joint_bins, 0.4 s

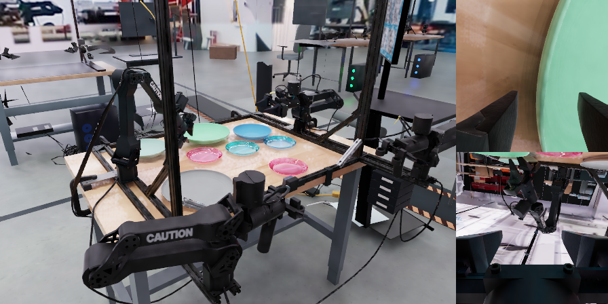R joints -3 5 0 0 9 -5, 38 -220 172, 20 98 -5, -98 20 -10, 80. L joints 27 97 44 2 0 -89, 175 98 45, 28 -57 -77, 34 -69 64, 35. Camera -1100 775 611, 75 -53 -41, -57 -82 0

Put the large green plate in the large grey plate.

128 128 128 128 128 128 255 128 140 129 138 127 127 53
